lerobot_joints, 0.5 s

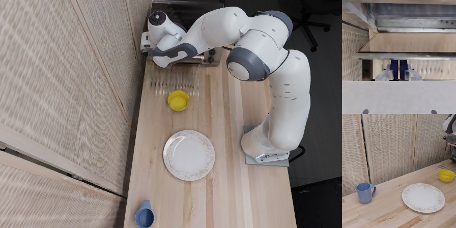R joints -22 26 -17 -111 -6 144 -78, 506 -411 177, 0 -23 -97, -100 -1 0, 2. Camera 408 351 1084, 3 -42 -91, -100 -6 0
{"j1.pos": -21.6, "j2.pos": 26.3, "j3.pos": -16.6, "j4.pos": -110.8, "j5.pos": -5.8, "j6.pos": 143.7, "j7.pos": -77.6, "grip.pos": 3}

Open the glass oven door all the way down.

{"j1.pos": 0.2, "j2.pos": 29.1, "j3.pos": -29.9, "j4.pos": -120.1, "j5.pos": -31.3, "j6.pos": 148.6, "j7.pos": -43.9, "grip.pos": 4}
